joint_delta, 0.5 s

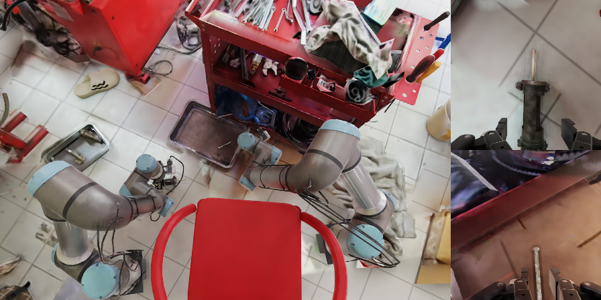R joints -41 -135 -110 -35 70 -64, 516 -220 51, 16 -34 -93, -91 -42 0, 30. L joints 50 -59 134 -166 -90 -129, 409 298 85, 0 -1 -100, -100 0 0, 68. Camera 64 29 1454, 32 -4 -95, -14 -99 0

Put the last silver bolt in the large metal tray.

R496457506536495491501 L500500500500500500499
